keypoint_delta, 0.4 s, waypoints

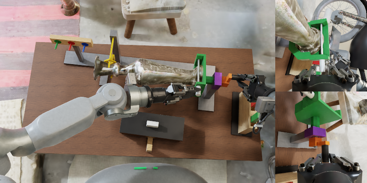R 350 942 355, -24 73 64, 9 -64 76, 19. L 196 916 295, 94 30 18, 28 -95 17, 29. Camera 1289, 0 95 31, 100 0 0

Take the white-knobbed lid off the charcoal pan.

R500500500502488514498512486 L477491488501496501499505500
